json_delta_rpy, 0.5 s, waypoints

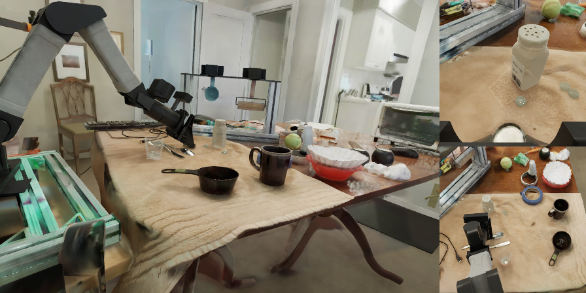R 502 151 14, 86 10 -50, 11 -99 0, 43. Camera 204 -655 232, 45 86 -25, 89 -45 8

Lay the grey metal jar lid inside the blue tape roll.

{"arm": {"position": {"x": 35.6, "y": -47.8, "z": 81.0}, "rotation": {"roll": 2.6, "pitch": -6.6, "yaw": -3.0}, "grip": 0.49}}
